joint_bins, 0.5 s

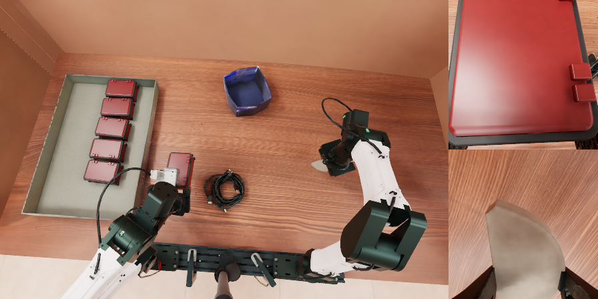R joints -9 102 76 -61 1 57, 326 -314 92, 3 -3 -100, -93 -38 -2, 45. L joints -31 40 30 -42 -10 -26, 203 161 133, 61 -16 -78, -8 -99 15, 72. Camera 74 20 893, 33 1 -94, 7 -100 1

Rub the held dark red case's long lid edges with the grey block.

108 152 140 132 129 112 0 109 125 128 114 93 106 87
